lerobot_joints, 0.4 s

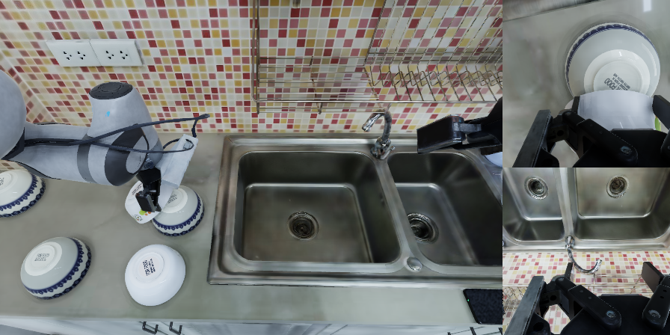R joints -3 -63 -8 -160 -4 127 -6, 351 -307 392, 49 -1 -87, 1 100 0, 88. L joints 31 4 -32 -147 7 151 -88, 453 236 82, 1 1 -100, -99 15 -1, 88. Camera 73 -24 695, 62 3 -79, 3 -100 -2
{"right_j1.pos": -2.6, "right_j2.pos": -63.3, "right_j3.pos": -8.1, "right_j4.pos": -160.0, "right_j5.pos": -4.4, "right_j6.pos": 126.6, "right_j7.pos": -5.9, "right_grip.pos": 100, "left_j1.pos": 30.6, "left_j2.pos": 4.0, "left_j3.pos": -32.1, "left_j4.pos": -146.7, "left_j5.pos": 6.7, "left_j6.pos": 150.8, "left_j7.pos": -88.3, "left_grip.pos": 100}

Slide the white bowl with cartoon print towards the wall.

{"right_j1.pos": -2.6, "right_j2.pos": -63.3, "right_j3.pos": -8.1, "right_j4.pos": -160.0, "right_j5.pos": -4.4, "right_j6.pos": 126.6, "right_j7.pos": -5.9, "right_grip.pos": 100, "left_j1.pos": 32.0, "left_j2.pos": 5.4, "left_j3.pos": -31.0, "left_j4.pos": -145.7, "left_j5.pos": 6.3, "left_j6.pos": 150.4, "left_j7.pos": -84.0, "left_grip.pos": 100}
